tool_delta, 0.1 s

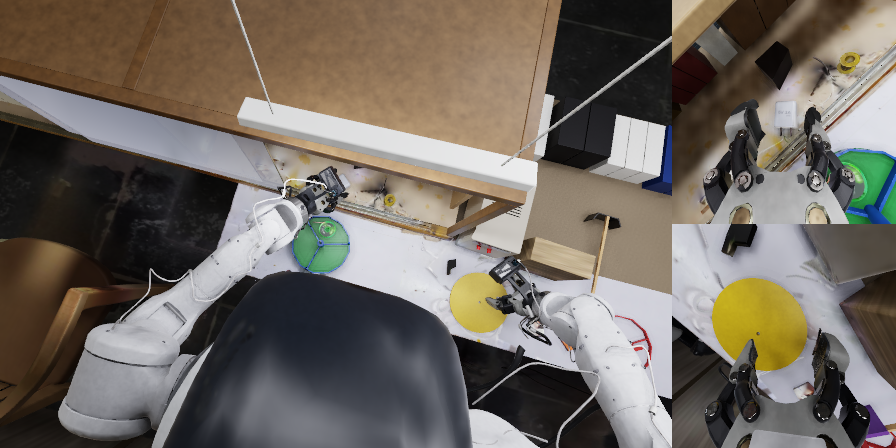R 439 1005 -6, -27 93 23, 83 11 55, 80. L 3 959 281, 65 49 59, 54 26 -80, 58. Camera 1027, 0 98 18, 100 0 0

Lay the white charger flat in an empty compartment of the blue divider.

R498500500500500500501 L494501508500500500501
